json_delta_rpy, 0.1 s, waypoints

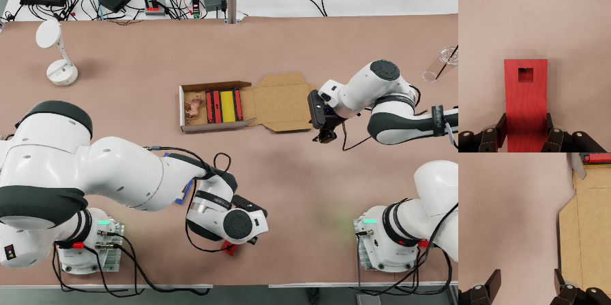R 319 -284 138, -2 25 -97, 100 7 -1, 70. L -28 -2 27, -1 -1 -100, -49 -87 1, 49. Camera -91 14 1037, 34 1 -94, 0 -100 -1

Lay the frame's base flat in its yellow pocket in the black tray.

{"right": {"position": {"x": 0.9, "y": -0.3, "z": 0.2}, "rotation": {"roll": 0.4, "pitch": 0.2, "yaw": 0.1}}, "left": {"position": {"x": 30.0, "y": 9.9, "z": 30.0}, "rotation": {"roll": 1.0, "pitch": -0.2, "yaw": 0.0}, "grip": 0.09}}
